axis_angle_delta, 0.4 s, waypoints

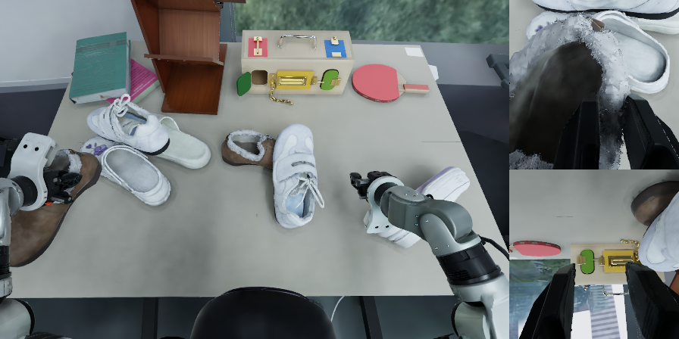R 379 -207 140, 69 11 -71, -16 99 0, 36. L 315 375 188, 63 -8 -77, -18 -98 -5, 14. Camera 89 6 688, 47 3 -88, 7 -100 0

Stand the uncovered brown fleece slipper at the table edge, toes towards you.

right position: 0.0 0.0 0.0; rotation: -0.25 -0.81 -0.53 0.1; gripper: 3.6
left position: 1.0 5.2 -6.7; rotation: -0.04 0.03 1.00 17.7; gripper: 0.0
